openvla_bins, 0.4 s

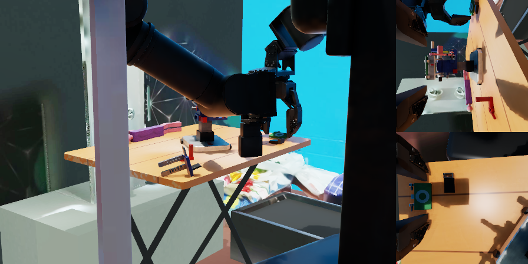R 235 10 1483, -1 98 18, -75 -12 65, 67. L 60 -73 1236, -27 -1 96, -96 4 -27, 76. Camera 311, 0 -98 -20

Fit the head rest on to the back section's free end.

128 132 129 129 128 129 83 128 128 128 128 128 128 237
